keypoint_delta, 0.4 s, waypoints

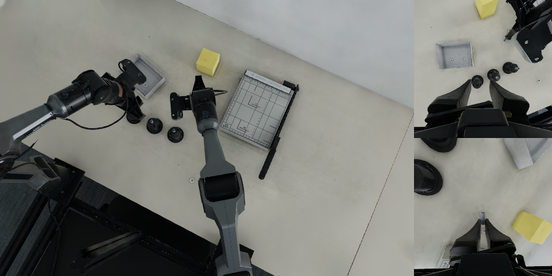R -27 1059 323, -6 97 25, -5 -26 96, 7. L -214 948 303, 21 96 17, 65 -1 -76, 36. Camera 1101, 0 98 19, 100 0 0

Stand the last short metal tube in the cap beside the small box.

R522462456505481563517476546 L507501498500498493514502481
